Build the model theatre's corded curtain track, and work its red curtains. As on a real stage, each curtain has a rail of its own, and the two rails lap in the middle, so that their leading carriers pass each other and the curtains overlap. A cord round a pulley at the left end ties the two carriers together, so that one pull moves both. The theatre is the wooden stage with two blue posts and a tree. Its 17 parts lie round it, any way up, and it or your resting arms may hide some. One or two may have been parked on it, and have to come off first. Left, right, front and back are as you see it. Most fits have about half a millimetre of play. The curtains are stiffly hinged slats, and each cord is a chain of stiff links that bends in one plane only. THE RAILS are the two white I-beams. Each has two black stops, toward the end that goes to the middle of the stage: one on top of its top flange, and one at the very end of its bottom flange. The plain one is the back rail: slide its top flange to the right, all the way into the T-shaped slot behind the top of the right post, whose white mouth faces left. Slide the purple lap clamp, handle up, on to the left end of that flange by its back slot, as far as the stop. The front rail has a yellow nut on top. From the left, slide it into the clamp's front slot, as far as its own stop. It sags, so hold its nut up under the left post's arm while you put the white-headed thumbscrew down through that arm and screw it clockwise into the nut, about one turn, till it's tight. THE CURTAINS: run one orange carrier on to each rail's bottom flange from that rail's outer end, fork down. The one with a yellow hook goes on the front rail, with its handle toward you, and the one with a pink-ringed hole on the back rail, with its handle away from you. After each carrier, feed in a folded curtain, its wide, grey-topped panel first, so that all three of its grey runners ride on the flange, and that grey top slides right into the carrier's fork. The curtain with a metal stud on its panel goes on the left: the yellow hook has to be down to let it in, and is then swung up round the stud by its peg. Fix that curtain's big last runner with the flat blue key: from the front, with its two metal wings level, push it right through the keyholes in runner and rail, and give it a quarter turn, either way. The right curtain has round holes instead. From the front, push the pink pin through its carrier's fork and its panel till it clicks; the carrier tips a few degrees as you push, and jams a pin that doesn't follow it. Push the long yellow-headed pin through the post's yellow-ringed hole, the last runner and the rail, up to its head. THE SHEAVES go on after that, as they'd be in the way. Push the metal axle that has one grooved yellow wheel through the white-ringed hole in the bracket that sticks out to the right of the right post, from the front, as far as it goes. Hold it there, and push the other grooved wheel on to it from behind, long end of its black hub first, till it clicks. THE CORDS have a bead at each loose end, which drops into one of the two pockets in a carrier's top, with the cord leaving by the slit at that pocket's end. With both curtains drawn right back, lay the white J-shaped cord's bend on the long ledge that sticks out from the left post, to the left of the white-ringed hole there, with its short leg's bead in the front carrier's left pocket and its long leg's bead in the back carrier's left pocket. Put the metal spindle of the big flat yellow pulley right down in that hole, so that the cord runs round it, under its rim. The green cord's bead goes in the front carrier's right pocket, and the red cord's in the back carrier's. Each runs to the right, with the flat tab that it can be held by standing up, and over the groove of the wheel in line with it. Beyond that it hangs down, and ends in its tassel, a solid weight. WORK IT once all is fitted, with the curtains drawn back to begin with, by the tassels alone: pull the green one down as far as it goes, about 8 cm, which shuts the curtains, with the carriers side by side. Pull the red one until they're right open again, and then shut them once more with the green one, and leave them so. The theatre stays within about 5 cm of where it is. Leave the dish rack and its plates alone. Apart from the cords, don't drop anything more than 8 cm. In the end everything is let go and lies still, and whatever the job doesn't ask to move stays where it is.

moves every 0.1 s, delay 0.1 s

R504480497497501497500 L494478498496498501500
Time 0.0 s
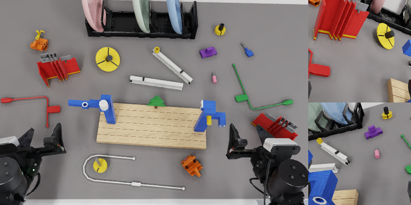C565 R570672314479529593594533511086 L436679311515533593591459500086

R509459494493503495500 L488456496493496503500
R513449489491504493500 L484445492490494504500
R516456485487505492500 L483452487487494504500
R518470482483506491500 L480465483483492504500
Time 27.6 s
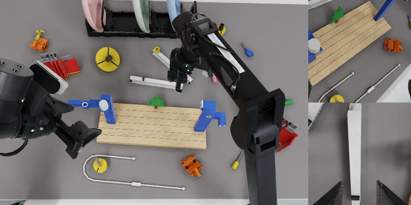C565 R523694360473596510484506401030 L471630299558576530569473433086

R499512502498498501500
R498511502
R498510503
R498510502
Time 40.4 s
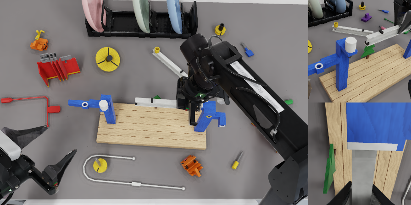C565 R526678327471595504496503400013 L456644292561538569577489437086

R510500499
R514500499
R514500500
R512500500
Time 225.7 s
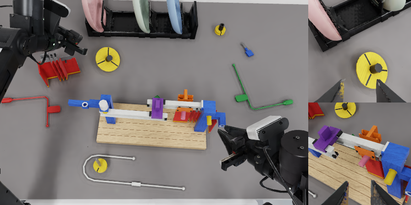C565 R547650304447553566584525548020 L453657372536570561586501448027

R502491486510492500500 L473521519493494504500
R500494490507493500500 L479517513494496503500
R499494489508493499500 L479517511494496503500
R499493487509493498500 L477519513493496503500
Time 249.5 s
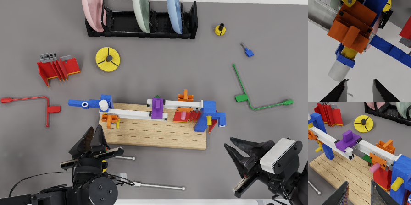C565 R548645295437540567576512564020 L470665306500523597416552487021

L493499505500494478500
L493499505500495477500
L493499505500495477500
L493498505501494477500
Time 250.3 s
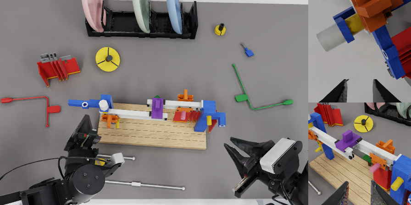C565 R548645295437540567576512564020 L463663311495523597457587477021

L493497515499493477500
L493497517498493478500
L492497520497492478500
L491497521497492478500
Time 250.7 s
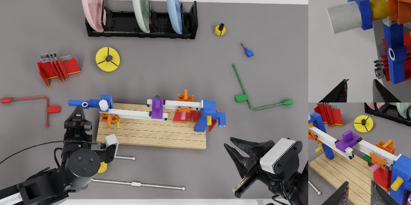C565 R548645295437540567576512564020 L460662317490527596484595472021

L489498522497492478500
L488499522497492478500
L487498522497491478500
L486498521497491479500
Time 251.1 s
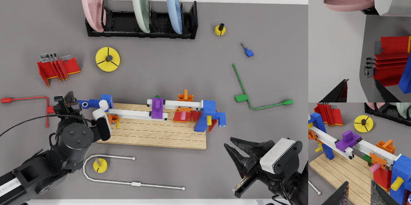C565 R548645295437540567576512564020 L455661326486533593513594469021

L484498521498491479500
L483498520498491479500
L482498519499491479500
L481498518499490479500
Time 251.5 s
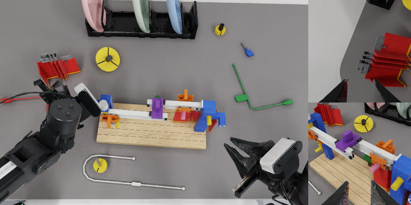C565 R548645295437540567576512564020 L448659334482540590540587470021

L480499517500490479500
L480499515500490479500
L482501513500490479500
L484503511500490479500
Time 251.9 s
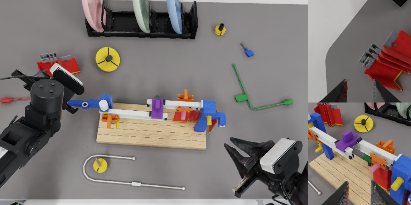C565 R548645295437540567576512564020 L439658341478545587564574478021

L486506510499490479500
L488508509499490478500
L490510507499490478500
L491512506499491479500
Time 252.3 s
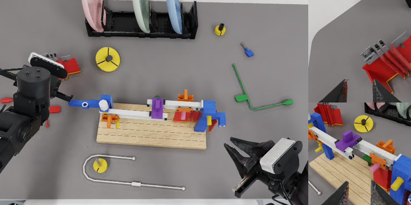C565 R548645295437540567576512564020 L433660344478551583582555488021

L493513505499490479500
L494514505498490479500
L494515505499489479500
L494517505499488480500
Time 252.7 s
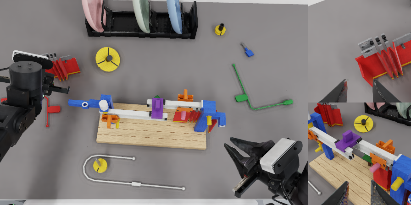C565 R548645295437540567576512564020 L429665346480558579594533500021

L493522508500488480500
L492526511501488481500
L496517508502492487500
L499515508503495492500
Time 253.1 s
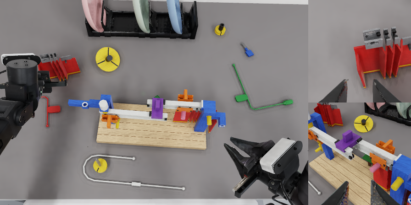C565 R548645295437540567576512564020 L425673349481563575598512515021

L498515509503496495500
L497518509502496496500
L498513507503497496500
L498509506503498497500
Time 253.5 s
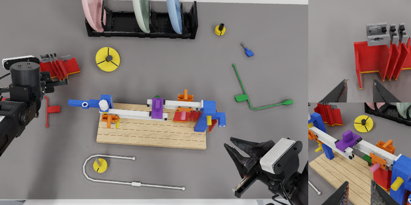C565 R548645295437540567576512564020 L424679351481563575598505520021

L499508506502498497500
L500507505502499498500
L499508504502499498500
L499508504
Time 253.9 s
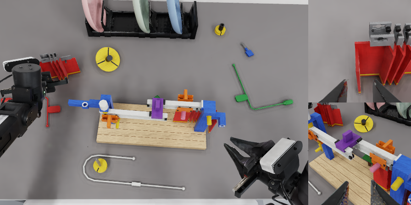C565 R548645295437540567576512564020 L424682353480562576597503523021

L499507504501498498500
L500505503
L500503502
hold
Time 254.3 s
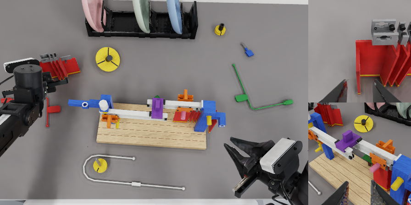C565 R548645295437540567576512564020 L423684354480561576597501525021

hold
hold
L497506507
L495511513
L495511515501499499500
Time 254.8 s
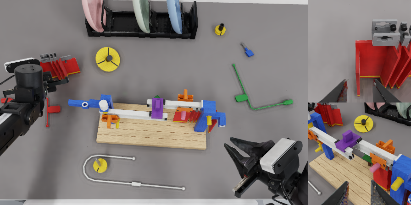C565 R548645295437540567576512564020 L423686355480562576597501525021

L498504511
L499502510
L499502510
L499504509
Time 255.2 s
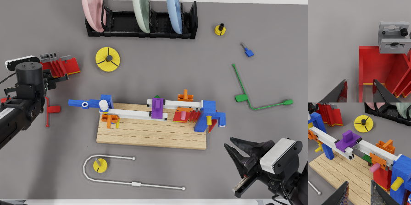C565 R548645295437540567576512564020 L421689359479561576596500527021

L500502506
L499502506
L499502507
L499504508
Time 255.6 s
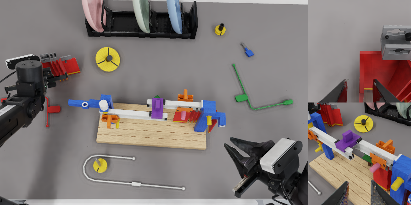C565 R548645295437540567576512564020 L420690361479561576596500527021

L500503507
L501501504
L501499502
L501499502
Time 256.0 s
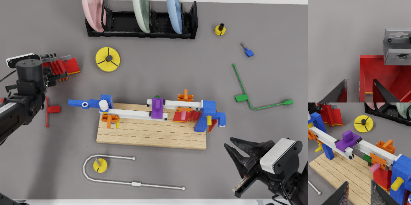C565 R548645295437540567576512564020 L420691363479561576596499527021

L501499502
L501499502
hold
hold
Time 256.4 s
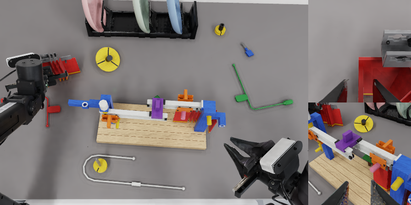C565 R548645295437540567576512564020 L420691363479561577596499527021

L500500500500500500479
L500500500500500500479
L500500500500500500491
hold
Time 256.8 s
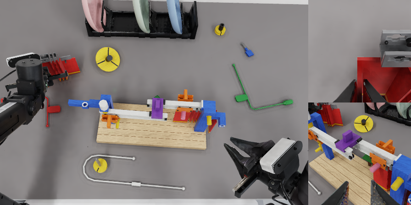C565 R548645295437540567576512564020 L420691363480561577596499526004

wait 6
L500489500
L500477500
L500469499
L500470499
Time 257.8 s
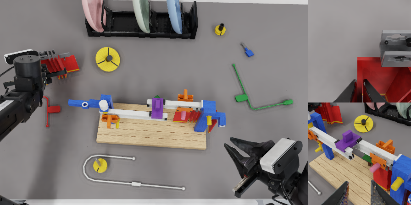C565 R548645295437540567576512564020 L420686364479561577596499526004

L500484497
L500495497
L501501498
hold
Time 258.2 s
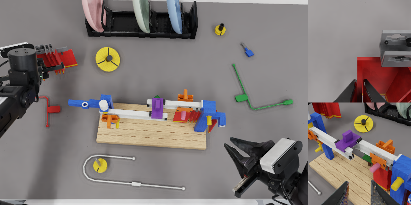C565 R548645295437540567576512564020 L420680363479561577596499526004

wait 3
L491498488496496499497
L481497476492492499497
L477498470491490499497
L477500467490489499497
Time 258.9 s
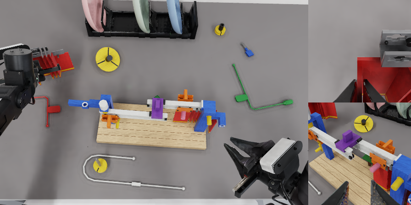C565 R548645295437540567576512564020 L417679358476565572595500531004

L479500465490489499497
L479499463490489499497
L486499476493493500497
L488499475493493500497
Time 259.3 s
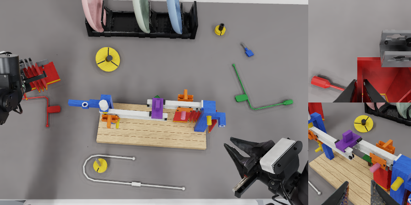C565 R548645295437540567576512564020 L409678347469573561590503542004

L487498469492491500497
L483496462491489500497
L487498474494492500497
L489499473493493500497
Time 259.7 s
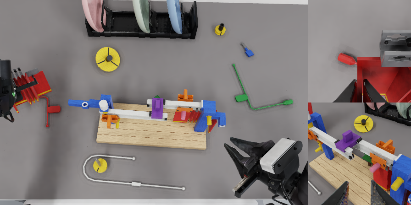C565 R548645295437540567576512564020 L405676336464578551586507551004

L490497467492492500497
L487495460491490500497
L490497472494493501497
L492498471494493501497
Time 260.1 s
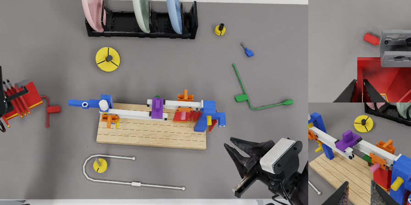C565 R548645295437540567576512564020 L402674326460582540581511558004

L492496466493492500497
L490496458491490501497
L493498470493493501497
L503499472496499501497
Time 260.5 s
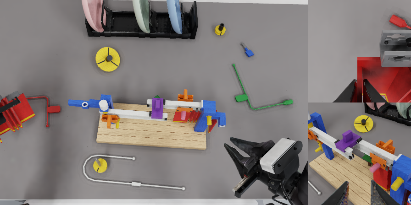C565 R548645295437540567576512564020 L399673315457585530575515564004

L512499469498503501497
L511501474497503501497
L515505488500507502497
L521508499504512502497
